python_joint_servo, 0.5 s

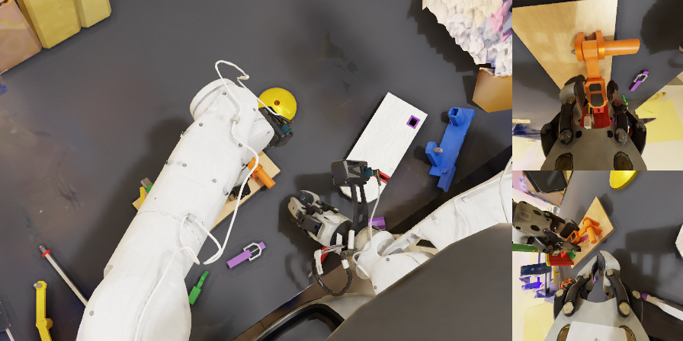R joints -30 -38 -27 -123 48 16 -67, 339 -120 58, 85 22 -48, -23 -66 -71, 0. L joints 1 -105 25 -42 -1 -30 -72, 429 -43 55, -6 11 -99, -100 -6 5, 36. Camera 208 46 1001, 22 -15 -96, -56 -83 0
right.servo_j([-0.531, -0.671, -0.478, -2.147, 0.830, 0.272, -1.177])
right.gripper.move(0.000)
left.servo_j([0.009, -1.825, 0.434, -0.731, -0.022, -0.523, -1.249])
left.gripper.move(0.036)

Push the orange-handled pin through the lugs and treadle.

right.servo_j([-0.532, -0.670, -0.479, -2.147, 0.830, 0.273, -1.177])
left.servo_j([0.009, -1.828, 0.435, -0.734, -0.024, -0.528, -1.248])
left.gripper.move(0.051)
